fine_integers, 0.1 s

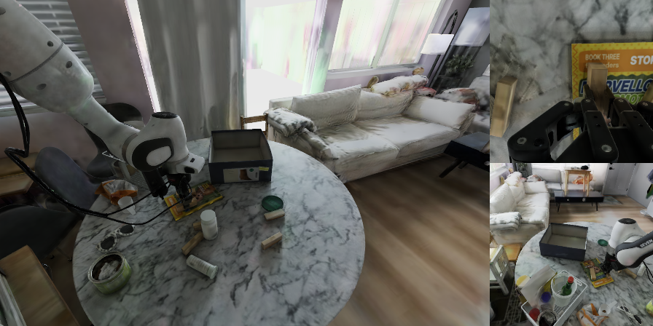R 545 -45 34, -1 0 -100, 36 93 0, 16. Camera 239 -525 582, 68 47 -57, 57 -82 0
54459,-4499,3395,-5774,-30761,-23,1596

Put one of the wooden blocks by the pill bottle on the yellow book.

54263,-4856,2999,-5264,-30913,30,0
